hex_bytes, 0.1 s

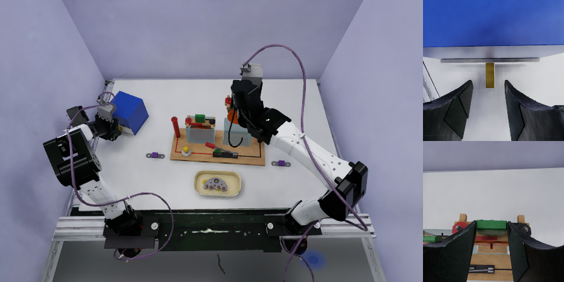R 116 619 550, 6 29 96, 100 -1 -6, 40. L -431 888 574, 30 64 71, 91 2 -41, 43. Camera 942, 0 86 50, 100 0 0

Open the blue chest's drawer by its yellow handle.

7FB7FB802800800800B2F7F97FF8288008008007DB
